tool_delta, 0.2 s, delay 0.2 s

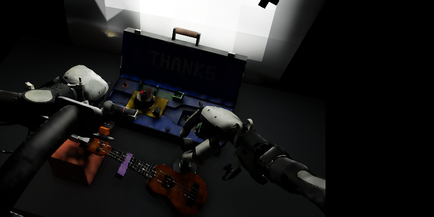R 58 825 564, -97 25 -6, -6 1 100, 46, tips -48 -107 67, -48 -36 73, -30 -74 2, -42 -74 -12, -52 -71 -29. L -185 769 608, 0 100 0, 38 0 93, 35, tips 10 -99 78, 11 -39 79, 18 -73 14, 36 -72 6, 55 -70 -2. Camera 938, 0 77 64, 100 0 0

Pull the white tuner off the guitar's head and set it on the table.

R528493471497488505506t500500500i500499500 L515463513499508500506t500500500i500500500
